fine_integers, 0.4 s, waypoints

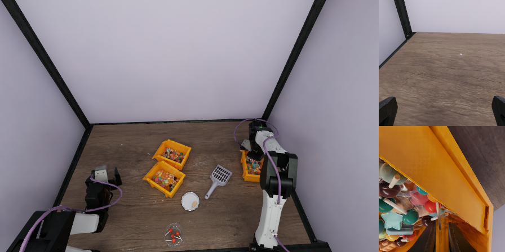R 435 -446 42, 2 -38 -93, 69 -66 29, 11. L 361 331 97, 95 21 -23, 20 -98 -5, 87. Camera -55 -30 873, 66 -5 -75, -5 -100 1
43525,-44552,4249,25666,10377,-1738,1089,36078,33091,9745,-23367,-1918,-18348,8739

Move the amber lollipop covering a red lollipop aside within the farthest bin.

43521,-44546,3457,25731,10404,-1791,1058,36080,33166,9775,-23330,-1914,-18330,8760
